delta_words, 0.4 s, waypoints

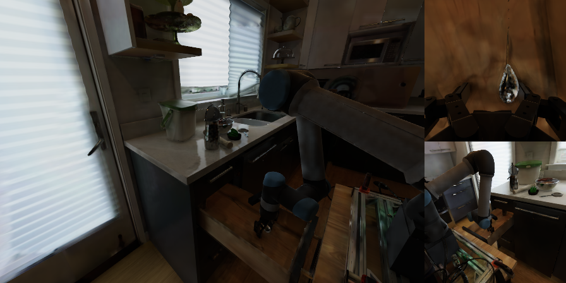R 230 649 530, -2 100 3, 84 0 55, 66. Camera 351, -1 36 93, 100 2 0

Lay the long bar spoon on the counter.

R left 23 up 3 near 16 tipnear 2 ccw 1 tipright 1
